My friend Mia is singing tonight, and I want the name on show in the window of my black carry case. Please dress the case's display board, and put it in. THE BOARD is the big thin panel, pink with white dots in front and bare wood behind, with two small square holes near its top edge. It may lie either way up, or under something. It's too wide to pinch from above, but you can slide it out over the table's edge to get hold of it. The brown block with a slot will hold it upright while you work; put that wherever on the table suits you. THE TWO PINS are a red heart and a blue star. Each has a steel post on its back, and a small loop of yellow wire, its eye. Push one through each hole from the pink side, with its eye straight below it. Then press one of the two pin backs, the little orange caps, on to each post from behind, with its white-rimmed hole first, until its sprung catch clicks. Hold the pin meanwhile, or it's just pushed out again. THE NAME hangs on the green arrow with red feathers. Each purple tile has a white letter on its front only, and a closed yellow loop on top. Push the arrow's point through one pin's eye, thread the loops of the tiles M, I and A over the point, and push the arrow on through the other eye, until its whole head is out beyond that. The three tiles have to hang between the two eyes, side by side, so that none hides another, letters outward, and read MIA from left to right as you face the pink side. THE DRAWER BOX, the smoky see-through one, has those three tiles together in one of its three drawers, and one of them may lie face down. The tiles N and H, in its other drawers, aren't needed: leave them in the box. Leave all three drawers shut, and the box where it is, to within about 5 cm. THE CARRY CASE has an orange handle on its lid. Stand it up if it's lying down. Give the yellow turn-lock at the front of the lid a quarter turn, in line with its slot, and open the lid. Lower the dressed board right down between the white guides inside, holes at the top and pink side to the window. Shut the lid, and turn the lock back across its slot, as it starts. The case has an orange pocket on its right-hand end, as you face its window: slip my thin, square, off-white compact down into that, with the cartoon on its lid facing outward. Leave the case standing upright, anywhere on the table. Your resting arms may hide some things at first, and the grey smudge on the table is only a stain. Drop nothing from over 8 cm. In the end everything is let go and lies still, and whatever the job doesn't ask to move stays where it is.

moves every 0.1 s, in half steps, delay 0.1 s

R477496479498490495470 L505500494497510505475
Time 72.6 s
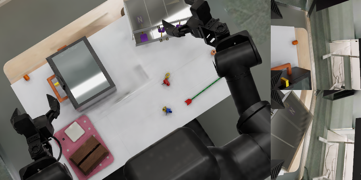C582 R528802369439558555567500574108e593762252 L409810288465561571590500544108e473766167

R455492460496480489470 L512502490494520508474
R446488452495476488474 L512504486493524510478
R445490454496476487486e536486543 L513502488493524510489e442478459
R443488458497476487500e533484550 L513504487493524510500e441476461
R446490457498476486500 L513502488493522510500
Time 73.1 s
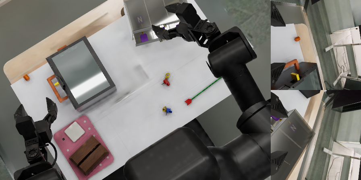C582 R517800359437566542554498584078e598761258 L412810285473562574596508528083e464763160

R441490457497476487500 L515504488493522510500
R437490457499474488500 L515502488495524511500
R439490460499476488500 L515502488493524510500
R439492460499476488500 L514506485491524509500
R438492464502476487500 L513504487493524510500
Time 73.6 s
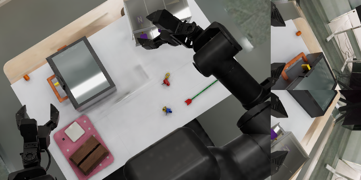C582 R503799348438574526535496594078e598758270 L415811282483565574598518507083e453757154

R436494463502476487500 L513504487493524510500
R460496477501484494500 L509506491496514504500
R461498480501484494500 L508504493497512505500
R452502471500480491500 L513504488494518508500
R436498463503476490500 L513506484493522510500
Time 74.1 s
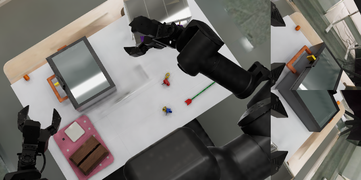C582 R490798340440578516517494598078e593756281 L418811279491567574596525489083e446752151

R461498480503486495500 L509502491495516506500
R459500479500486496500 L509504491496514504500
R447504471501480494500 L510504489494518508500
R435500465503476495500 L511504488493522510500
R455500477501484498500 L508502493497516505500
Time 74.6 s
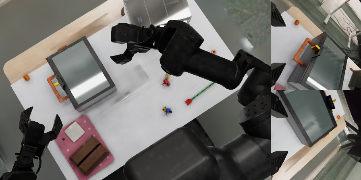C582 R477799332443582506500492600078e585753290 L421812276498571571591530472083e439747150

R454500479500484500500 L505502494497514505500
R446504470500480500500 L508504488494520508500
R434504462499476502500 L511502488493522510500
R458504477500484500500 L506502492496514507500
R458504477497486501500 L508502493495514506500
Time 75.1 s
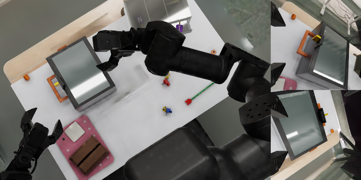C582 R464799325442582496483492598078e577751295 L423812274505574568583534457083e433742149

R445506468496480504500 L510504489494520508500
R435508460495476506500 L510500489495524511500
R462506478496486503500 L506502492495514506500
R463506477496486504500 L506502492495514506500
R450508466492480507500 L512502490494520508500
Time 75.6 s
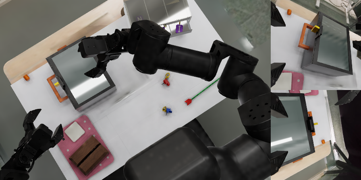C582 R452801318441579485468495595078e569750297 L425813271510577563573537443083e428738150

R443512458492476507500 L511502488495524509500
R443510462491478509500 L511502488495524511500
R442510459488478510500 L510504485492524512500
R447512462487478507500 L512502490494522508500
R471506481494488504500 L513502487493528510500
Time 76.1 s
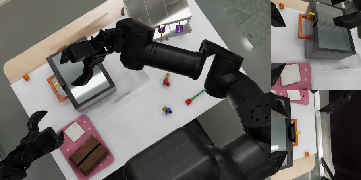C582 R438803307440572465450499586078e559748297 L429814268516582555556539427083e423734152

R492502498 L514504482491532513500
L515504483490534515500
Re504490513 L517504484490534515500
Re503488515 L516504486490534515500
R502502505 L515506488491534513500
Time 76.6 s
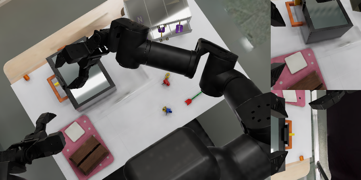C582 R436803305440570462447501585078e556747298 L433815263520588542527537411083e419732156

L513510491491534513500
L513512493490534515500
L513512496491536513500
L514512498491536513500
L510516498491534513500
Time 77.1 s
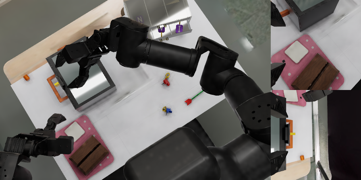C582 R436804306440571462447500585078e556746299 L436818260519594527492529405083e417735164

Re503490513 L513516500491534513500
Re504490513 L510518503490534515500
R504500504 L512520506491534513500
L511522505491534513500
L509522505491534513500
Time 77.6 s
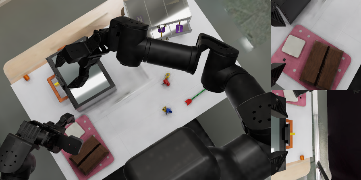C582 R436803306440571462447500585078e557745300 L439823259513598513460518410083e418740174

L504512504494520508500
L504510506494518508500
L503514504493522510500
L509514505494522508500
Re502492510 L504514502495520509500
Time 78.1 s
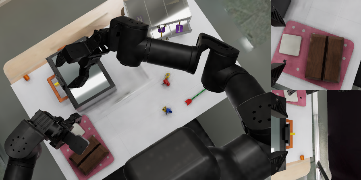C582 R436803306440571462447500585078e557745301 L441827260506600505440508420083e419743183

Re502490510 L505514503495520509500
L505514503494520508500
L504510504495516506500
L501504503498506504500
hold
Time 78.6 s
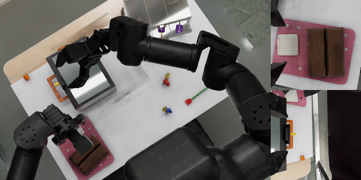C582 R436804306440571462447500585078e557744302 L442830260500600500428500430083e421745190

hold
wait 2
R492514494500500500494
R485524490500500500494
R483524485500500500491
R487518487500500500494
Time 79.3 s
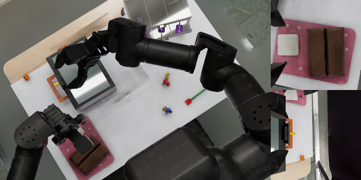C582 R434806305440571463447500585073e555744301 L442830260500600500428500430083e421745190

R490516488
R490516488
R492514489
R494512490e491492504
R493512492e490492506
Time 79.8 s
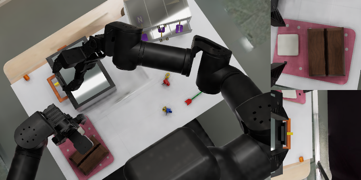C582 R432809303440571463447500585068e552744299 L442830260500600500428500430083e421745190

R493512496
R493508496
R495502493498500499494
R497500496500500500494
R499500497500500500489
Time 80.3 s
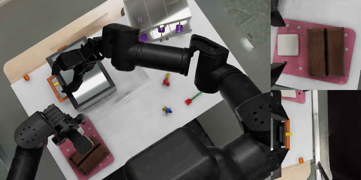C582 R431811302440571463447500585065e551744300 L442830260500600500428500430083e421745190

R499500497500500500489
R499500497500500500489
R499500497500500500489
R498500499500500500489
R498500499500500500494
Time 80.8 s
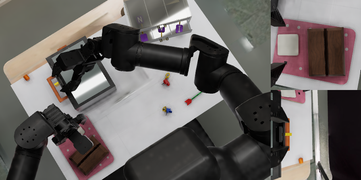C582 R431811302440571463447500585056e551744300 L442830260500600500428500430083e421745190

R499500497500500500494
R499500497500500500494
R498500499500500500504
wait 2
R512482506499500502500
R526464515496500503500
R535454524496500504500
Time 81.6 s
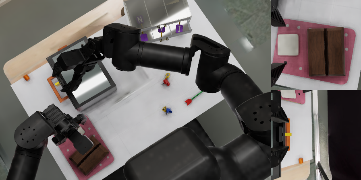C582 R432809302440570462447500585056e553743300 L442830260500600500428500430083e421745190

R536454527497500505500
R540458527497500505500
R542462528497500505500
R545466530497502505500
R545470532497502505500
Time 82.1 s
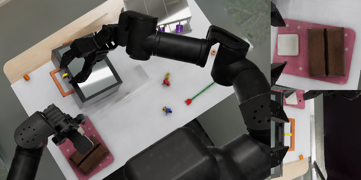C582 R441799308437566460447500585056e564742305 L442830260500600500428500430083e421745190

R548474533497500505500
R550478534498500504500
R552482535496502503500
R553486536496502503500
R555490537498502504500
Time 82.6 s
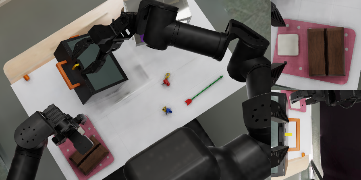C582 R452792315434562458446500584056e576740307 L442830260500600500428500430083e421745190

R555494537498502504500
R555500537496502503500
R555504537496502503500
R557510538496502503500
R559512539496502503500
